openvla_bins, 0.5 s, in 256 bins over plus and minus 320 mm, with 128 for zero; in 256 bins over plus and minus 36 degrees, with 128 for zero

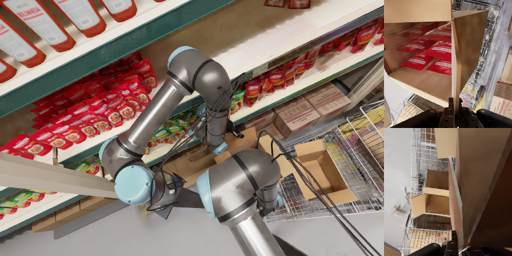R 412 317 999, 85 -5 52, -35 -80 50, 6. L 291 46 1071, 76 45 46, -21 -51 84, 4. Camera 771, -23 -40 -89

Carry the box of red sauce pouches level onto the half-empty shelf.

130 119 121 125 122 114 0 123 123 121 123 124 114 0
